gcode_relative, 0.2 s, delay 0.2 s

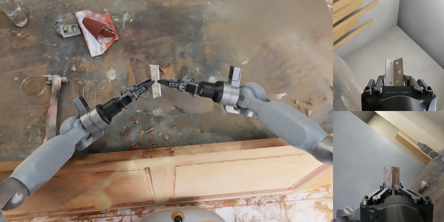R 512 36 204, 21 96 16, 62 -1 -79, 7. L 514 65 205, 38 -87 32, -62 1 79, 44. Camera 106 58 973, 37 -4 -93, -10 -100 0

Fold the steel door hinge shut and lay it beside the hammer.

T1 G91 G1 X0.0 Y0.0 Z0.0 A0.0 B0.0 C0.0 S0.0
T2 G91 G1 X0.2 Y2.0 Z0.1 A0.1 B-0.1 C-0.1 S19.0
